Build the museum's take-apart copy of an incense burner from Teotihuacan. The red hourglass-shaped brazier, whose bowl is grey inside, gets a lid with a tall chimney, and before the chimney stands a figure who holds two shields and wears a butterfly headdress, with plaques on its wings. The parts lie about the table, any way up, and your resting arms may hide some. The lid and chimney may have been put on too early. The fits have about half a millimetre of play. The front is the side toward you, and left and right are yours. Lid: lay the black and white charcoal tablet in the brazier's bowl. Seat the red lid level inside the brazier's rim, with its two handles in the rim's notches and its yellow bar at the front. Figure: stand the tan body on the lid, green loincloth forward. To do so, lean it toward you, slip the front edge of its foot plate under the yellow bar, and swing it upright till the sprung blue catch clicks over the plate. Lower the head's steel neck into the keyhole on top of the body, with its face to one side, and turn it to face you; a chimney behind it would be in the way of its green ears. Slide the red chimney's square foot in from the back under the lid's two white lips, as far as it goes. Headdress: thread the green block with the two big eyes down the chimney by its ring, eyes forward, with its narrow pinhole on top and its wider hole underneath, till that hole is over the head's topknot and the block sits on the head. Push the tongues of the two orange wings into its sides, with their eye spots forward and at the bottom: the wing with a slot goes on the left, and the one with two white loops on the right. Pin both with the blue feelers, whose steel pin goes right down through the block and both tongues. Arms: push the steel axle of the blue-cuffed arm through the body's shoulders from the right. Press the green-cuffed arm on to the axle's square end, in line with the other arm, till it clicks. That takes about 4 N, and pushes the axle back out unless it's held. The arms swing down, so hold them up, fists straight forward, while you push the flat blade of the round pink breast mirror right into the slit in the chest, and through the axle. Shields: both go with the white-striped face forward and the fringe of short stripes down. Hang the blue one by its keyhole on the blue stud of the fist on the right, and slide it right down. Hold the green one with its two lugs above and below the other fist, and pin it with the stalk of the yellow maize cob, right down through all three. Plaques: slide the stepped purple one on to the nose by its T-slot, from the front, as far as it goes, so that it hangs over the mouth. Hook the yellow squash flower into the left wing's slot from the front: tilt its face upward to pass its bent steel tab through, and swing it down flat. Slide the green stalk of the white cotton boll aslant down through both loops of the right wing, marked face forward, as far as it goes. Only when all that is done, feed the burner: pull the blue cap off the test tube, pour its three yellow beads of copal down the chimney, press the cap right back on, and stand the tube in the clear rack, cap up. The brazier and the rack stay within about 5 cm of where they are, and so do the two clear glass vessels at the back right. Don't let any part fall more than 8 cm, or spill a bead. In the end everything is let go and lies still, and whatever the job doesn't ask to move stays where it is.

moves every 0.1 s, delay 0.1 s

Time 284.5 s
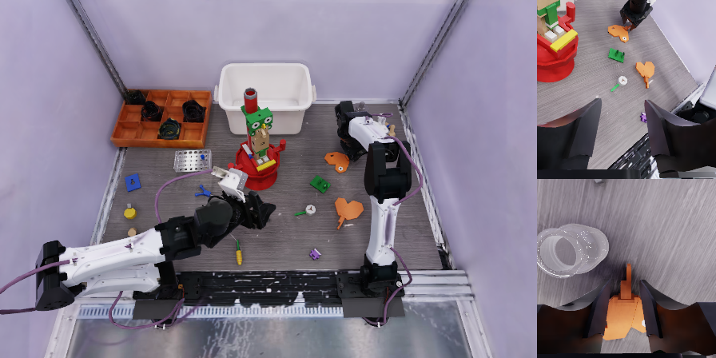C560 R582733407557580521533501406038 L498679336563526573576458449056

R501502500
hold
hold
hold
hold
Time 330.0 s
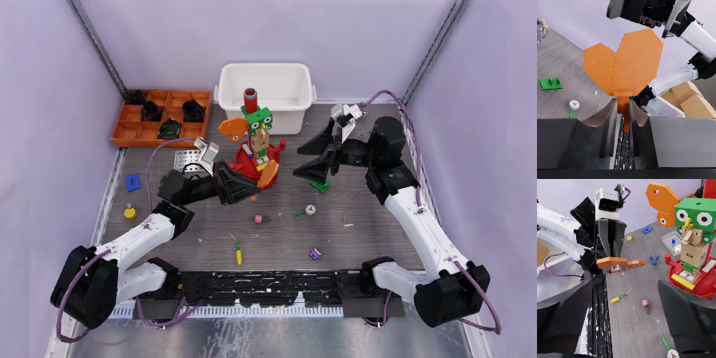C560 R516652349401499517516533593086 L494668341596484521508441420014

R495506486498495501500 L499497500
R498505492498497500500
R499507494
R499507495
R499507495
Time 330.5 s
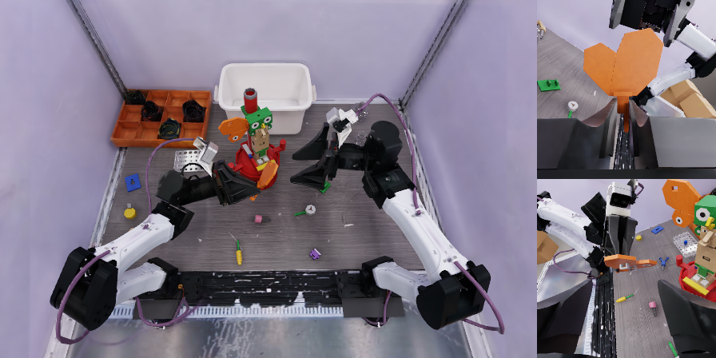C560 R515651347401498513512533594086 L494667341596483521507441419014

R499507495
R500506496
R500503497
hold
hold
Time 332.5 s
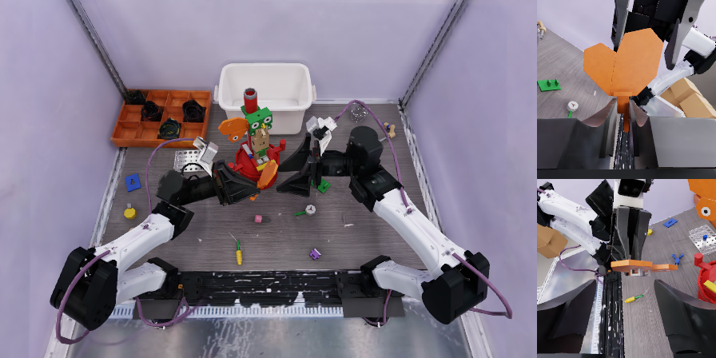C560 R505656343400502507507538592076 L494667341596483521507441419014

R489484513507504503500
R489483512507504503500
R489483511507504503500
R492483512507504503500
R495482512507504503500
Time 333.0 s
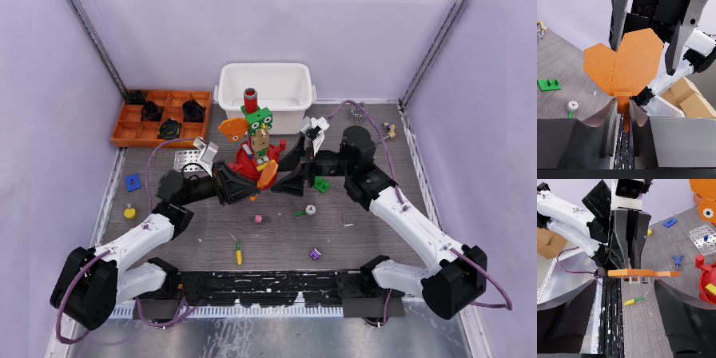C560 R502657343400502508508538592076 L494667341596483521507441419014

R497482512507503503500
R498482511507503503500
R498483511507503503500
R498484510507503503500
R498485509506503503500
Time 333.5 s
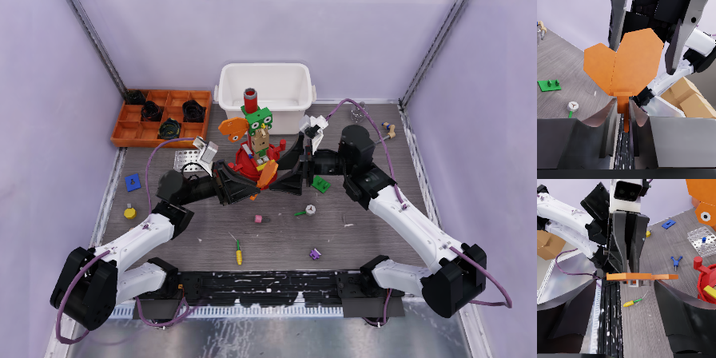C560 R502656345400502509509537592076 L494666341596483522508442419014

R499488507506502503500 L501502498
R499490505505501503500 L501504497
R500494503504500502500 L502504496
L501504497
R501503500 L501504498
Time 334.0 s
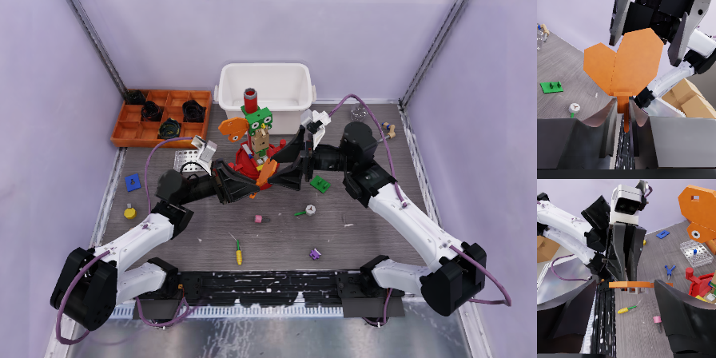C560 R501651346401498511509531595076 L493666342596482522508442419014

R501505499 L500503499
R500505499 L500503500
R500505499497500498500 L500503500
R500505499497500498500 L500503500
R501505499 L500503501
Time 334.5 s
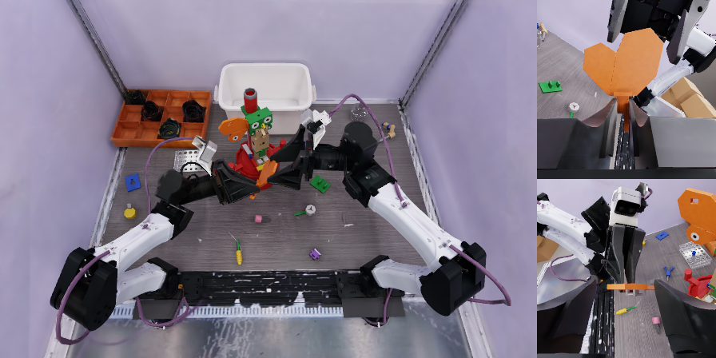C560 R501652347401498511509531595076 L493666341596482522508442419014

R501503499 L500503501
R501502499 L500503501
L500503500
L500503500
L500502500
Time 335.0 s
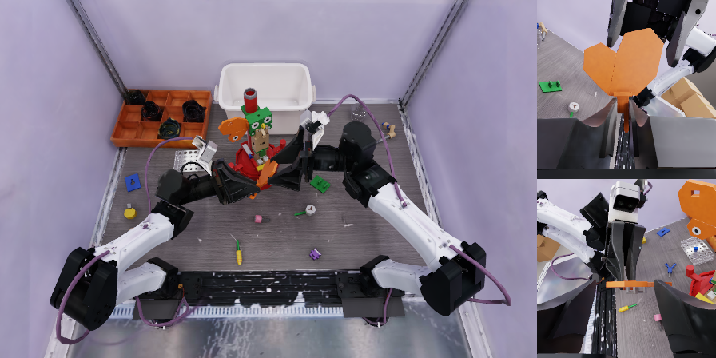C560 R501653346401500511510533594076 L494666341596483522508442419014

L500502500
hold
hold
hold
hold
hold
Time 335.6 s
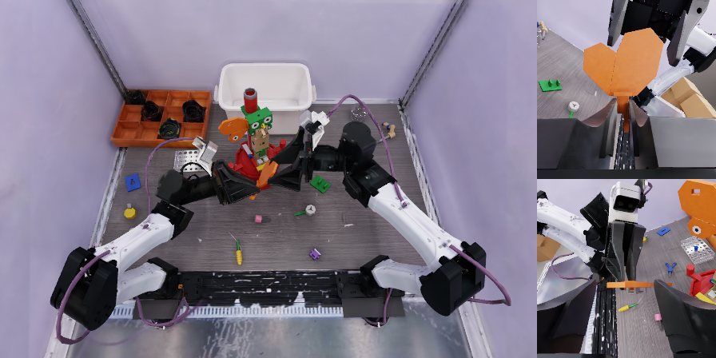C560 R501653346401500511510534594076 L493667341596483522508441419014

hold
R500498500501500501460
R500498500501500501460
R500498500501500501471
R500498498501499501486
R500498498501499501486
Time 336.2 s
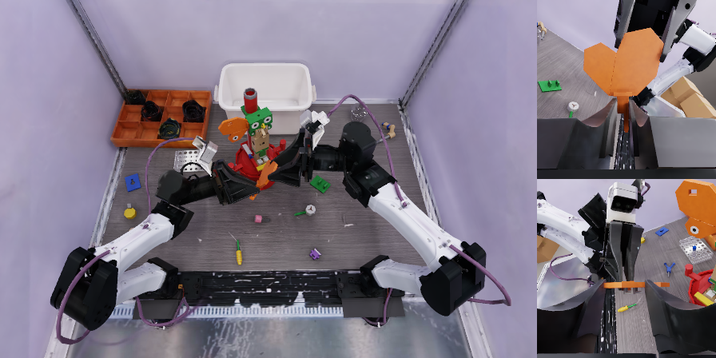C560 R501653347401500512511533594051 L494667341596483521507442419014

R500498498501499501486
R500498498
R500498498
R500498498 L500501501500499500514
R500498498 L500501501500499500513
R500498498 L500501501500499500512
hold
R500504500
R500504501
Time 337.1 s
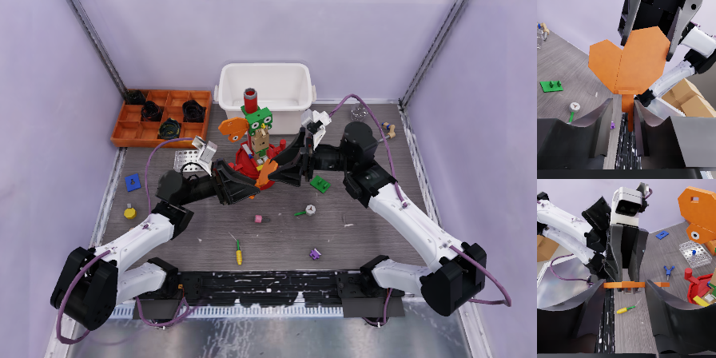C560 R501651346401498511510531595051 L493667342596483523508441419026

R500504501
R500504501
R500504500
R500504500 L494502497
R500504501 L487503496
R500504500 L476505493
R500503500 L467503491
R500503500 L468501491
R500502499 L474500491
R500502499 L486498490501504500500
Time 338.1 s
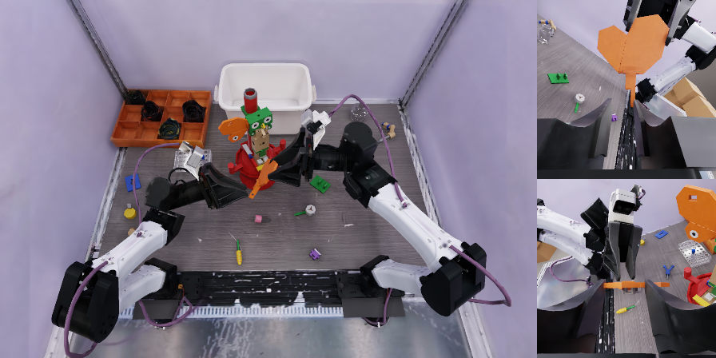C560 R501652347401498511510532594051 L484670341595484525511440420027

R500502499 L493495491502505500500
R500502500 L497493492503504500500
L498493494503503499500
L498493496503502499500
L498493497
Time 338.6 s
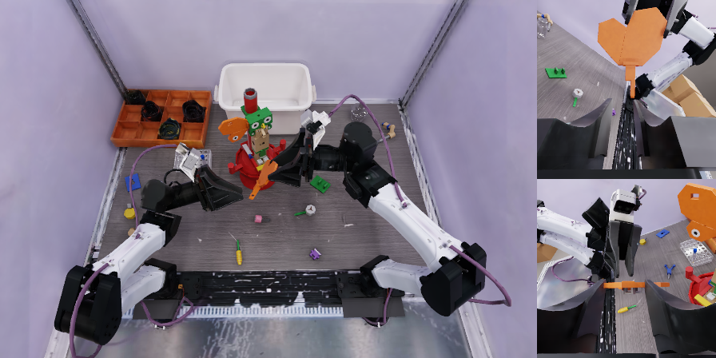C560 R501652346401499511510532594051 L482670339596484522508440420027

L498494498
L498495499
L499497499
L500497500
hold
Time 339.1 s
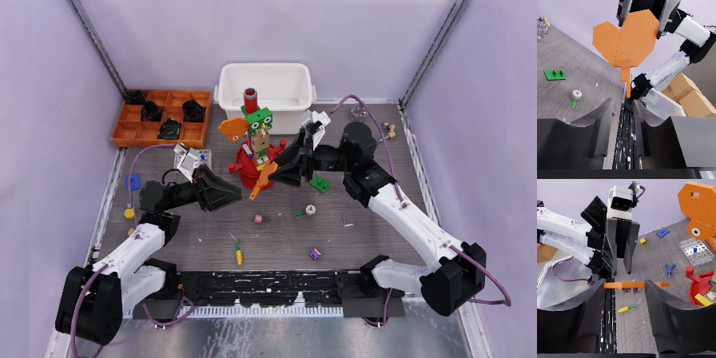C560 R501652346401499511510533594051 L482669338596483521507442419027

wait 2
R504503507492502499490
R509505513484503499490
R519508528474507499490
R527510543467511499490
R536509554462514500490
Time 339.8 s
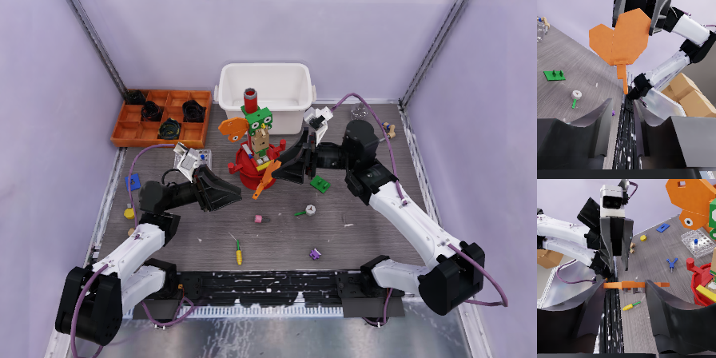C560 R505655350401502516515545588051 L482669338596483521507442419027

R541504557461516503490
R546496558462518506490
R547494558463519507490
R541487562466518508490 L503493517504490499540
R534482566468517509490 L505487532509482498540
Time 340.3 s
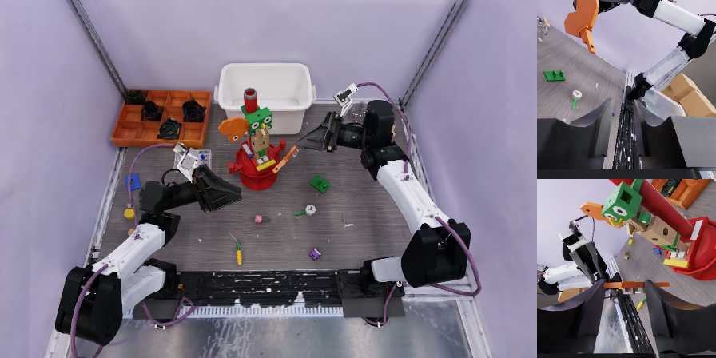C560 R525660376410513541533583546051 L482669339596483522508442419038

R523477570472515509490 L510474551516471499540
R516474572475514508490 L513466562521465500522
R511474571482513507490 L514459569524457504517
R510475569488513506490 L512459574524451507507
R500483543493509504490 L508459569523446513500
